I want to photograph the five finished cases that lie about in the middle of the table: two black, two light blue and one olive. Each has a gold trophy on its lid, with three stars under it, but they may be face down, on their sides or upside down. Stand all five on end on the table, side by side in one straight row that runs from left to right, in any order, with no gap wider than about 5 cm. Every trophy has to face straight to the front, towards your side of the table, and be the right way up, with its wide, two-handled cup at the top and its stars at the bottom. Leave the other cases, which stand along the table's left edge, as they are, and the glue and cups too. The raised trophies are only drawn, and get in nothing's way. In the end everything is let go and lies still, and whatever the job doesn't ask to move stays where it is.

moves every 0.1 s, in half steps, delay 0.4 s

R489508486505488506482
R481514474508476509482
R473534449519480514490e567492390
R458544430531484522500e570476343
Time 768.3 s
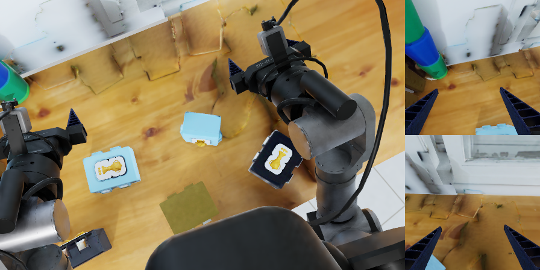C579 R522698335461557573588500547104e565696239 L416700299482558580598501521104e442697195

R450564400531480522500
R453566395532480520500
R472570388530472513500e649416474
R485568385528464504500e683404566
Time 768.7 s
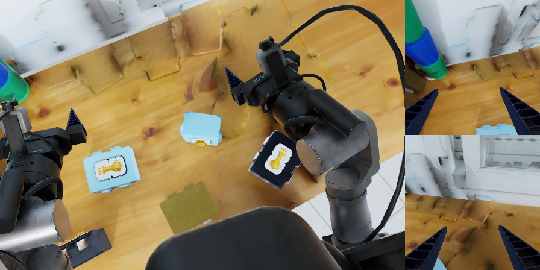C579 R516700329447542573581501559087e575694225 L416700299482558580598501521104e442697195

R500554421517474499500e624430569
R513552435508462494500e614412639
R516532465504468495500
R533544466505458489500
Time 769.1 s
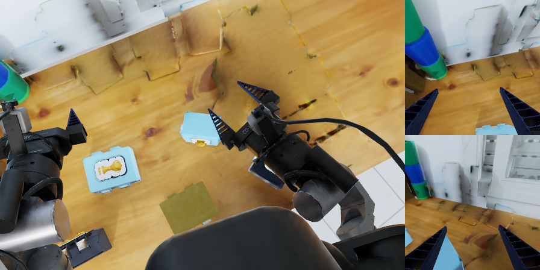C579 R508710310430517570570494571087e594683209 L416700299482558580598501521104e442697195

R528552469495444496500
R527544493493464494500
R525544507490462497500
R508546502482458503500
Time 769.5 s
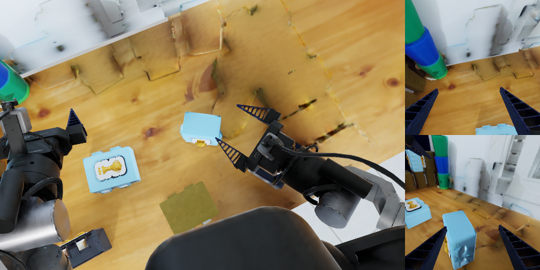C579 R510718298416515552550488585087e615667232 L416700299482558580598501521104e442697195

R504550522488464499500
R497526512494482500500
R500510506
hold
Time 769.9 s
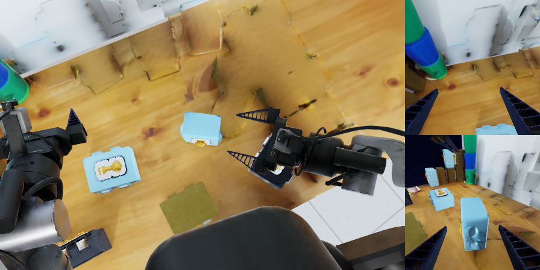C579 R514727295404517522521496598087e615657257 L416700299482558580598501521104e442697195

hold
hold
hold
R475506501
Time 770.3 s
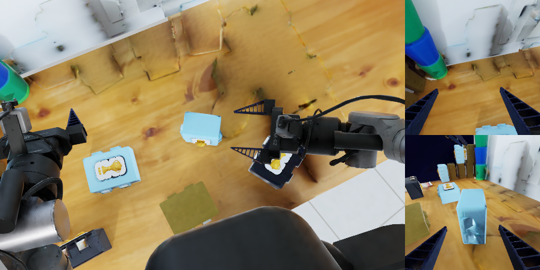C579 R514732298402518510510500600087e608659266 L416700299482558580598501521104e442697195

R451510504
R429510509
R420512510
R435508508
R458506509
R481504507500502500460
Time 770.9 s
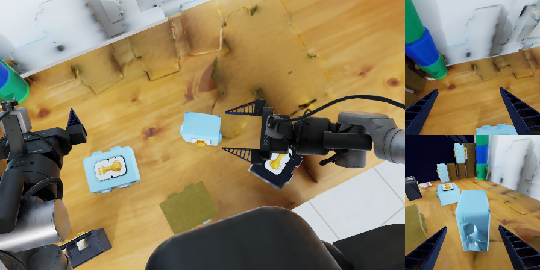C579 R509733297402518509509500600087e606661267 L416700299482558580598501521104e442697195

R493498502500500500460
R501500502500500500464
R501500502500500500478
R500498500500500500479
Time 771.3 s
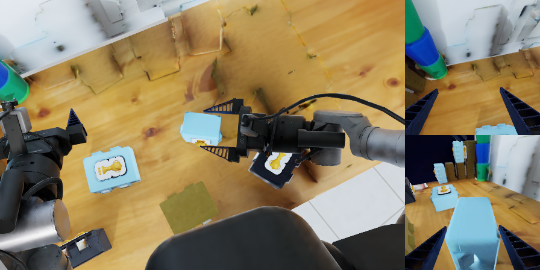C579 R496735299402517509509500600080e599666269 L416700299482558580598501521104e442697195

R498498499500500500479
R500480500
R501464502
R499450502
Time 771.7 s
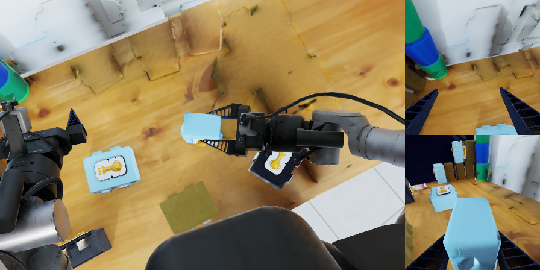C579 R495735299402518509509500600058e599666270 L416700299482558580598501521104e442697195

R496444499
R496464499
R496486499
hold
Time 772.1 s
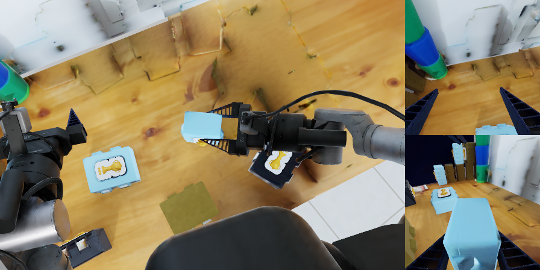C579 R496731299402518509510500600058e601663270 L416700299482558580598501521104e442697195

hold
R503500505494504486490
R508502509490506470490
R524500519495518459490
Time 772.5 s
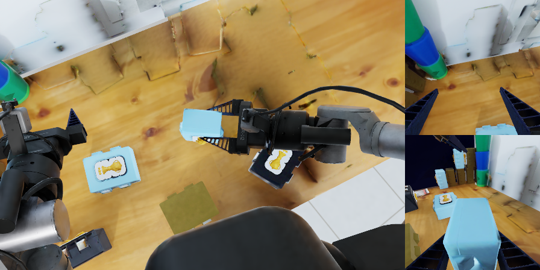C579 R495725299402518509509500600058e604659270 L416700299482558580598501521104e442697195

R539504530500530450490
R553502538496534449490
R559500548496534451490
R567504557487528451490
R567504557476524453490
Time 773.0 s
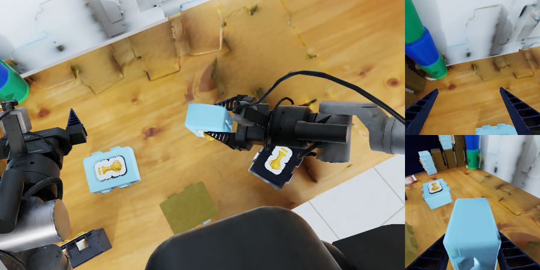C579 R500728304412543519521501598058e608651271 L416700299482558580598501521104e442697195

R571506564473518450490
R570512560468516447490
R563514556466516446490
R559516548464514446490
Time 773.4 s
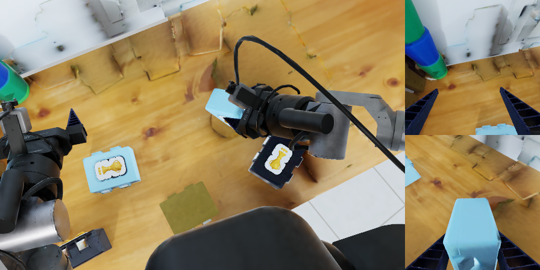C579 R514731313441575530543498590058e609647272 L416700299482558580598501521104e442697195

R555526539466512446490
R551534533468512447490
R538546521476510460490
R525550515486508475490
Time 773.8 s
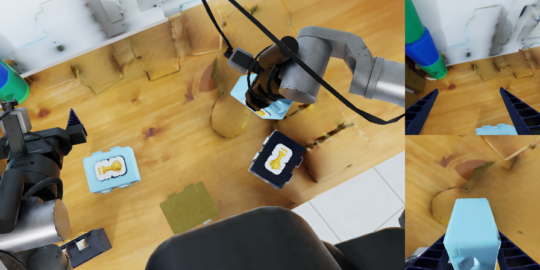C579 R529734323479597512553501585058e594643286 L416700299482558580598501521104e442697195

R517542507493504488490
R507528504
R506516502
R502512499
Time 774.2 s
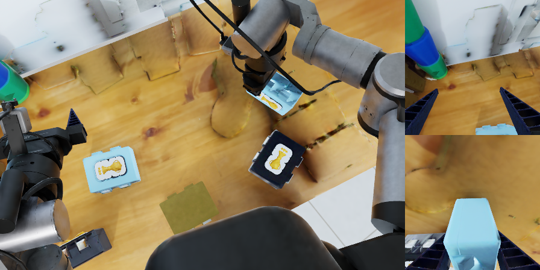C579 R537743328511599491558501581058e569648294 L416700299482558580598501521104e442697195

R502510499
R502508499
R502508499500498500514
R502508499
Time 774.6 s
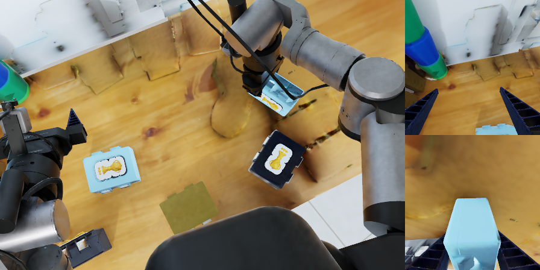C579 R538747329514598490560500580058e563652293 L416700299482558580598501521104e442697195

R503506497500500500525
R501500498500500500517
R502500499500500500509
hold
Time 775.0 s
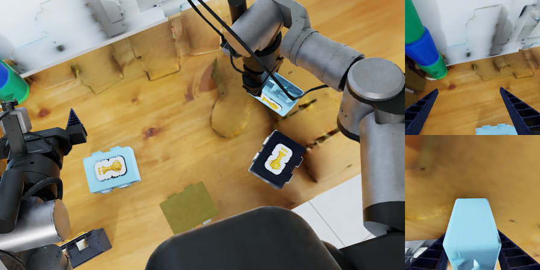C579 R539748329514599490559500580065e563652293 L416700299482558580598501521104e442697195

hold
hold
hold
R497478503
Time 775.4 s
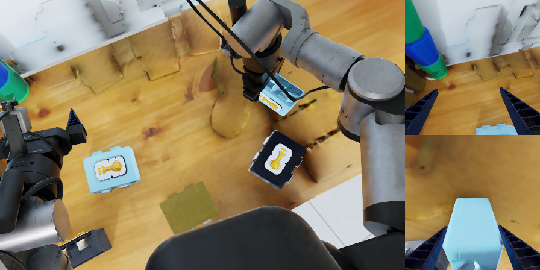C579 R539748329514599490559500581085e563652293 L416700299482558580598501521104e442697195

R493454504
R487432509
R485422510
R483430510514502510500
R480442505527504520500
R486476492542504535500
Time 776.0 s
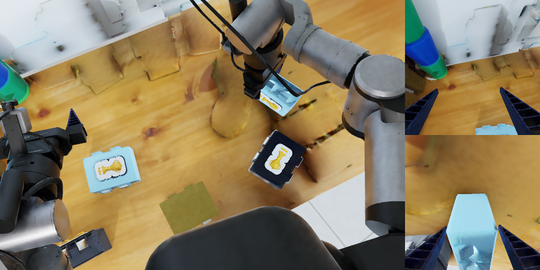C579 R539744329514598490560500580085e564650294 L416700299482558580598501521104e442697195

R484504483553506547500
R497508474548506556500
R495500476542504562500
R515484485530506563500e608476402
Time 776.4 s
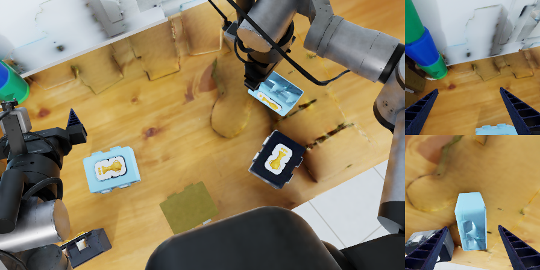C579 R536730332503600505563494577085e579642292 L416700299482558580598501521104e442697195

R516488482510502538500
R525482499508504536500
R508480500509502534500
R555492483510500530500
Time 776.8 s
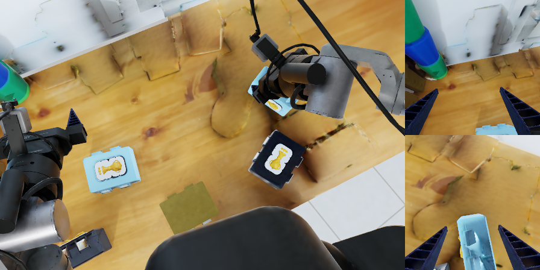C579 R535729331464584540571496571085e607638277 L416700299482558580598501521104e442697195

R537488481510496524500
R566498473509496526500
R536486483512494524500
R574516459516496511500
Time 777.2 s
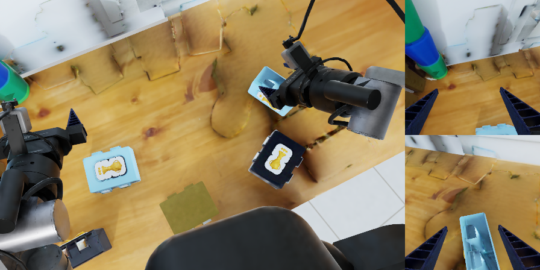C579 R538725329443568547570511570085e618633265 L416700299482558580598501521104e442697195

R582514438529492517500
R595550430528496510500
R580564438532494505500
R535566473520498502500
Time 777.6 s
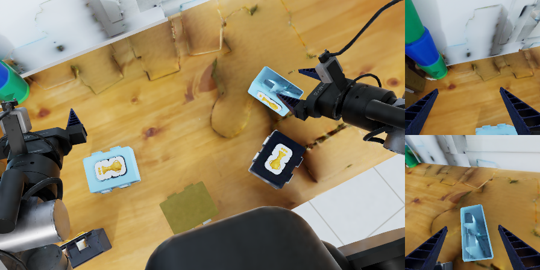C579 R548723324430552549564515575085e622632256 L416700299482558580598501521104e442697195

R499568502509502498500
R485530515506500500500
R498510506
hold
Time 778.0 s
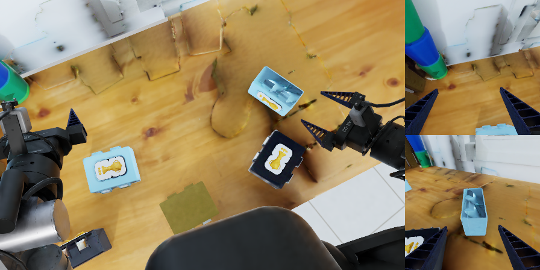C579 R562732311424536554559503581085e625643244 L416700299482558580598501521104e442697195

hold
hold
hold
R484506512
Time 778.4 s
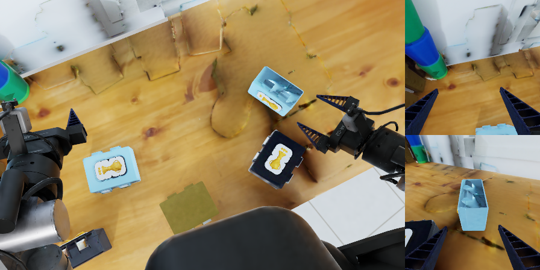C579 R561738312424534556559501580085e623651243 L416700299482558580598501521104e442697195

R468514524500498500500
R452520536
R444526542
R448522537
R458518531
R475512522
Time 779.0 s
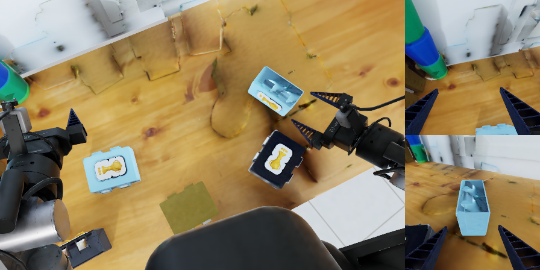C579 R557740316424534555559500581085e621654245 L416700299482558580598501521104e442697195

R484506512
R494504505501500498460
R498502501500500500460
R498500499500500500465
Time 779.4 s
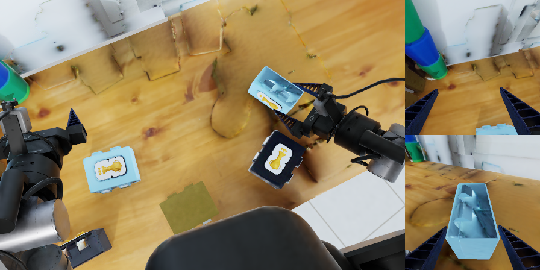C579 R548744322424534555559500581085e616661249 L416700299482558580598501521104e442697195

R498500499500500500479
R498500499500500500479
R500500500500500500479
R500482500
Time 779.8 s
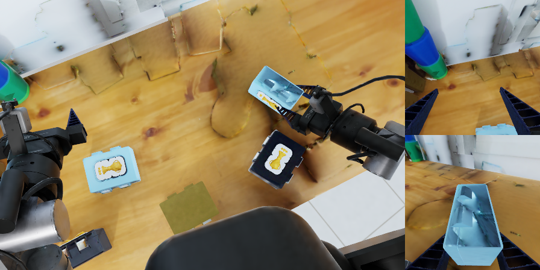C579 R546745324424534555558500581058e615662250 L416700299482558580598501521104e442697195

R500464500
R499450502
R498446501
R498466501
R496488501
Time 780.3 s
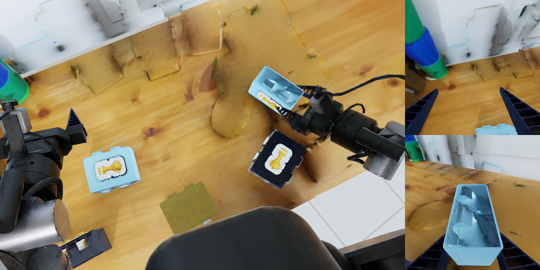C579 R546743324424535555559500581058e616660250 L416700299482558580598501521104e442697195

hold
hold
hold
R500472500502500494490
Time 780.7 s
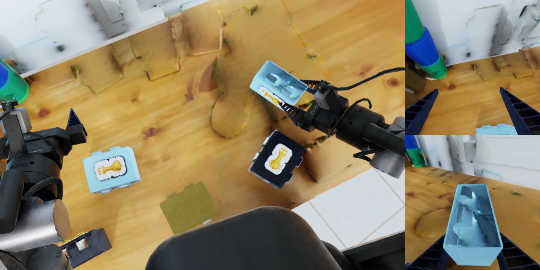C579 R546735324424535555558500581058e620654249 L416700299482558580598501521104e442697195

R500446500501498488490
R496448505502492463490
R494466507505488439490
R486476511503482432490
R486488513502478430490
R486492519500474429490
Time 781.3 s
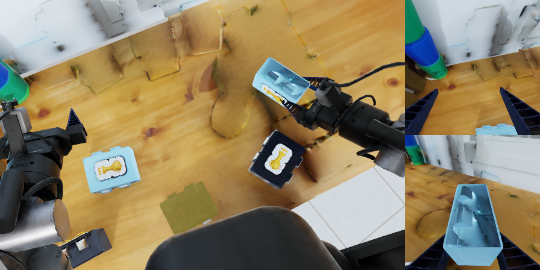C579 R547730324427542554557494582058e622647249 L416700299482558580598501521104e442697195

R485498516495472430490
R486496521491468431490
R484496520488468432490
R490496526486468433490
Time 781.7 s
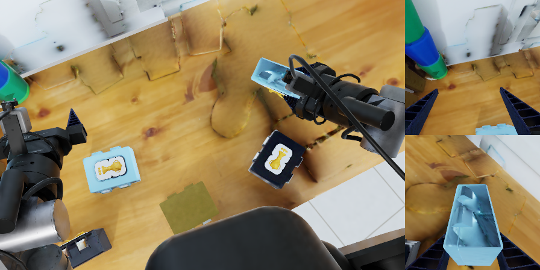C579 R547728326452574547536468588058e620636259 L416700299482558580598501521104e442697195

R491498524479466436490
R495504526476468439490
R495510526477472443490
R499530518483480460490
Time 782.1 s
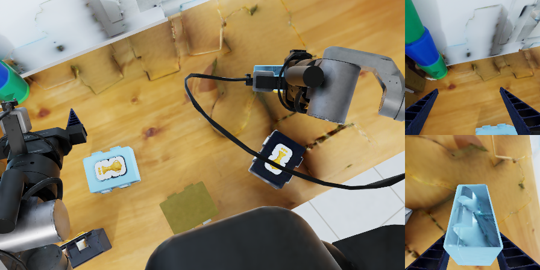C579 R545728329488594532495467594058e605642277 L416700299482558580598501521104e442697195

R502544513487490473490
R509538505494496486490
R505526504
R505518504
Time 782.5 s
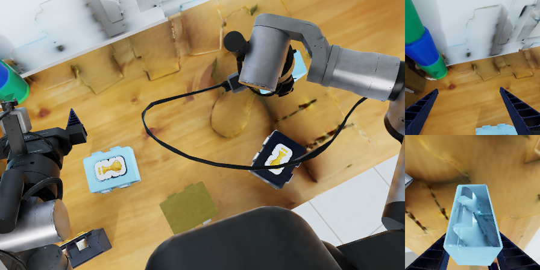C579 R543731333523596517463493593058e581647291 L416700299482558580598501521104e442697195

R504512501
R502504501
R502504501
R502504501501502498514e494490505
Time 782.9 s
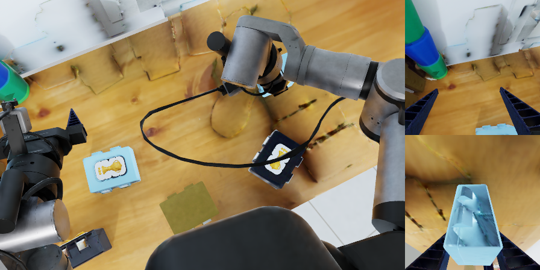C579 R544738334530594514460500591058e572651292 L416700299482558580598501521104e442697195

R502504501e494488505
R506500502501500498526
R504498501500500500517
R502498501500500500509
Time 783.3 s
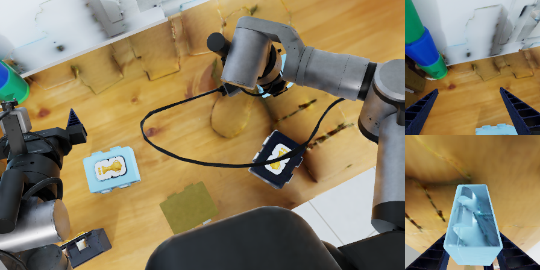C579 R544738334531594514460500591058e572651292 L416700299482558580598501521104e442697195

hold
hold
hold
hold
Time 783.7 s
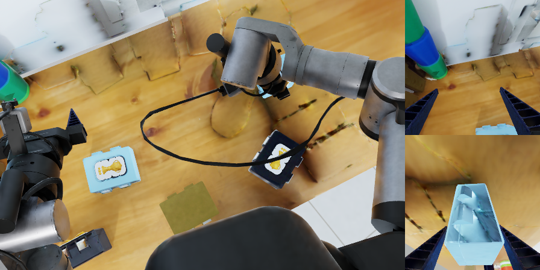C579 R544739334531594514460500592085e571650293 L416700299482558580598501521104e442697195

R493478496 L484508485494492498500
R485456494 L469518472489486495500
R475434493 L450526458485480494500e456490481
R474424490 L435532446483478493500e441486468
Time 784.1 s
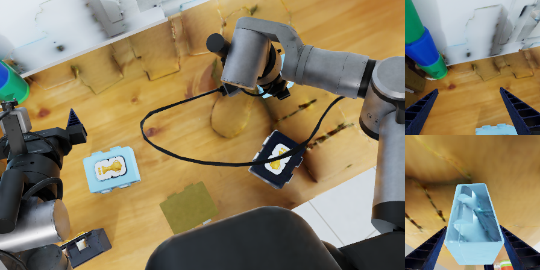C579 R544739334531594514460500592085e571649293 L416700299482558580598501521104e441697195

R454434472504500509500 L442532448487482496500
R437450453507502519500e511464505 L452526459488484497500
R421476427509500528500e518478501 L473516478492492498500e470488481
R416496415511498534500 L492504493e468488482
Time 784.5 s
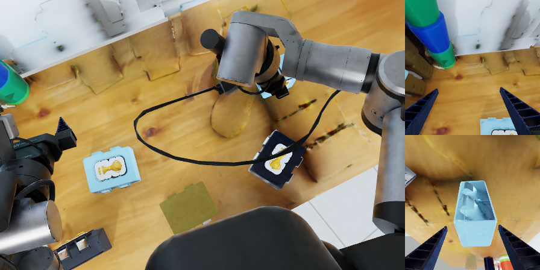C579 R542731332532594513460500592085e571646294 L410704294477563574595499530104e438696194

R411508404508496538500
R409508403506496537500
R408510402500494535500
R408512400498492537500 Le484494491
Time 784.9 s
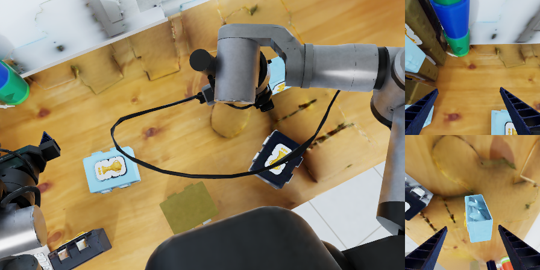C579 R530720323520596518464491593085e573640295 L400709286472570566592499540104e431694190

R409512405494490536500 Le482492491
R408514400490486535500
R409514405488486534500
R412516402484484533500
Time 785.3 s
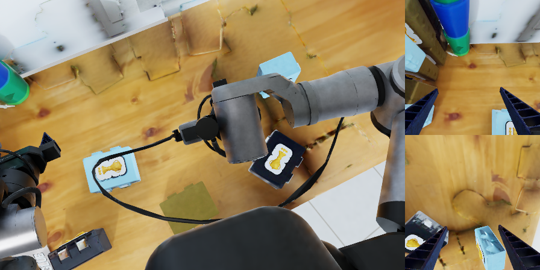C579 R508722302489597522467475591085e575647293 L400709285472570566592500540104e430693188

R413514404480484532500
R413514404478486531500
R414516408475486530500e490562462
R417518407471484529500e489562459
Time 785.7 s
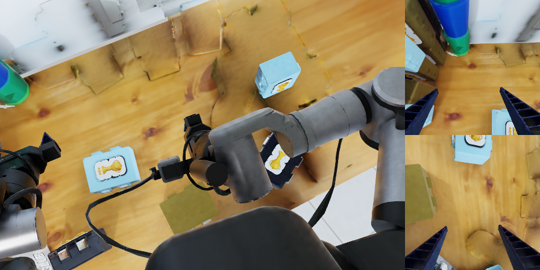C579 R491725285466593515466472590085e573655290 L400709285472570566592500540104e428692188

R417516413467488528500
R417516413465488527500
R420520416466488525500 Le489494495
R423522419467490522500 Le489494495
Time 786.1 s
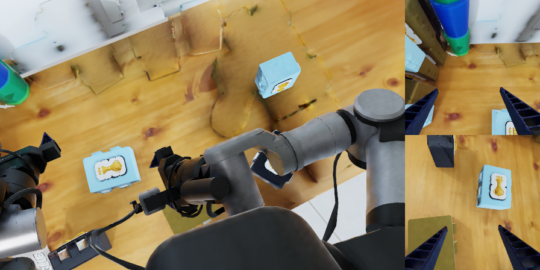C579 R472727264444582496461478589085e571666284 L400709285472570566592500540104e428692187

R438524440475492516500
R450524456483494510500
R473516480493498504500e478516481
R493506496e496512486
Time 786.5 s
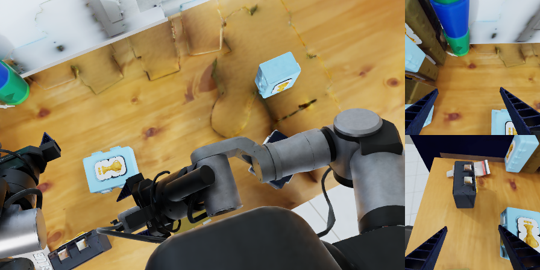C579 R451730243428562467454494589085e565676277 L400709285472570566592500540104e427692187

hold
hold
hold
hold
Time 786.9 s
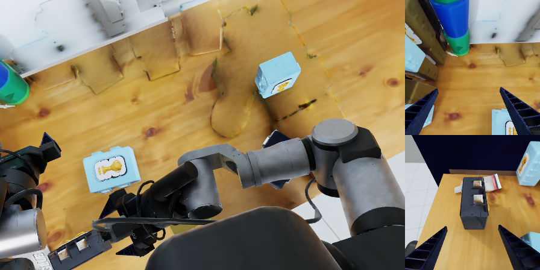C579 R443733235426553458451500587085e558680274 L400709285472570566592500540104e427692187

R480514490
R460528480
R446540470
R441548468
R453538474
R469528485
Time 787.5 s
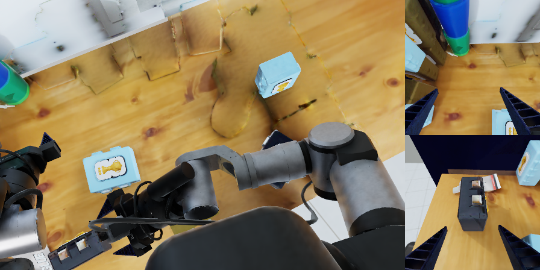C579 R440735234426553459452500587085e555681272 L400709285472570566592500540104e426691187

R485514494501500498460
R496504499500500500460
R500502500500500500464
R500502500500500500480
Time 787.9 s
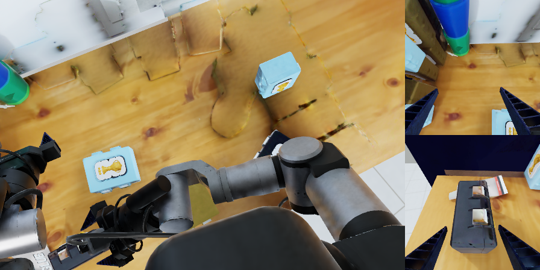C579 R429742228426553459451500587085e545684266 L400709285472570566592500540104e426691187

R500502500500500500480
R500502500502500501480
R502482501
R502464499
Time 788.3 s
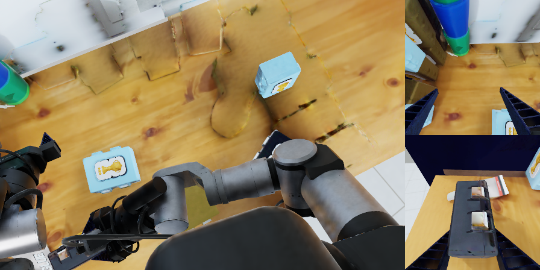C579 R428743227426553459452500587057e543684265 L400709285472570566592500540104e426691187

R496448499
R494442500
R496462501e499488516
R498484501e499490512
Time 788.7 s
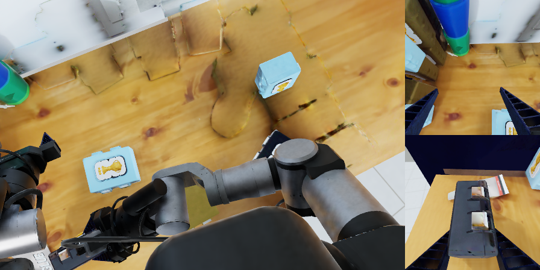C579 R429742227426554459452500587057e543684266 L400709285472570566592500540104e426691187

hold
R498496499
R496494499
R498494499
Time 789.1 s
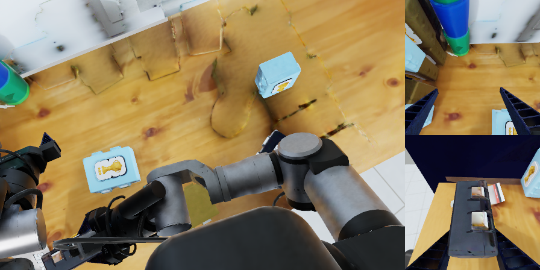C579 R428734227426553459452500588057e544682268 L400709285472570566592500540104e426691187

R498496499
hold
hold
hold
R501498502486510490490
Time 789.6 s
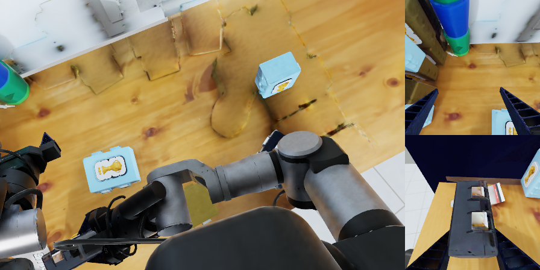C579 R428734227426553459451500587057e544682269 L400709285472570566592500540104e426691187

R503498503475522480490
R518488516465532471490
R535476529458540467490
R551466548458544467490
R562462553458544467490e550494521
R564460560459546469490e552490521
